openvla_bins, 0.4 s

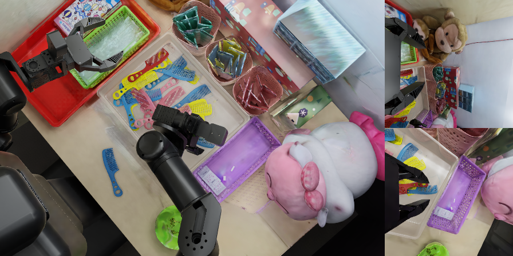R 31 37 1199, 34 25 91, -34 93 -13, 50. L -196 -249 1059, 82 -47 32, 51 85 -8, 94. Camera 1262, 0 -8 -100

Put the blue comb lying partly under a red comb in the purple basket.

132 126 137 132 130 137 136 128 128 128 128 128 128 255
